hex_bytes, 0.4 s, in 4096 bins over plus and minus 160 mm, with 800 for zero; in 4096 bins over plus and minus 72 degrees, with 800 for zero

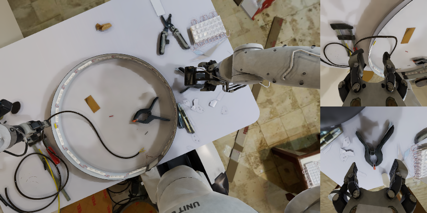R 180 683 120, -28 96 2, 2 -1 100, 97. L -451 618 -82, -3 100 3, 83 1 56, 52. Camera 759, 0 100 0, 100 0 0

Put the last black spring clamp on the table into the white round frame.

7C680289F8017FF8013038008008008008008008F3
